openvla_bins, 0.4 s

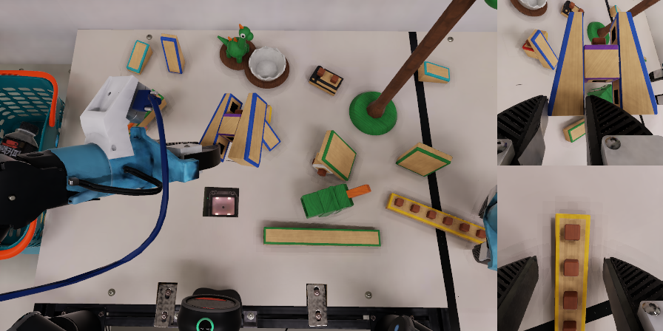R 438 126 647, 24 36 90, -34 90 -27, 56. L -66 -19 487, 63 -17 76, 78 13 -62, 31. Camera 690, 0 -28 -96

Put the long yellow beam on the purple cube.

129 130 131 128 128 128 146 128 128 128 128 128 128 0
